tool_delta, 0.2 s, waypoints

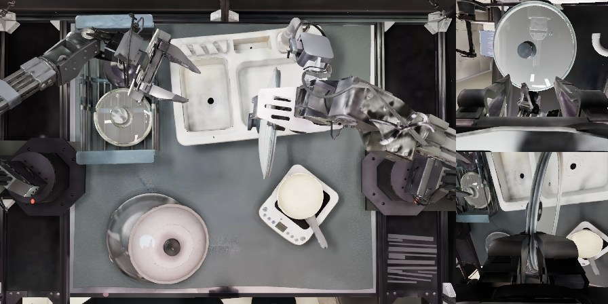R 86 628 66, -29 96 3, 95 30 -8, 2. L -72 701 147, 92 6 -39, 39 8 92, 55. Camera 959, 1 100 2, 100 -1 0

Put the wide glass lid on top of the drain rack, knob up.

R492485500523510526498 L495486535501500500501
